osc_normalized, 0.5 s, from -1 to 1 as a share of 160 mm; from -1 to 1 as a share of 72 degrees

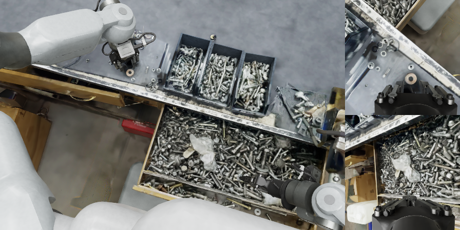R 259 -163 30, 12 58 -81, -4 -81 -59, 1. L 512 295 35, 0 0 -100, -64 77 0, 35. Camera 105 16 1010, 28 8 -96, 29 -96 0

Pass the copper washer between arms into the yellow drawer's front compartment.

[-0.253, -0.733, -0.327, -0.083, -0.006, 0.048, 1.00, 0.001, -0.004, 0.002, -0.002, 0.000, 0.002, 0.19]
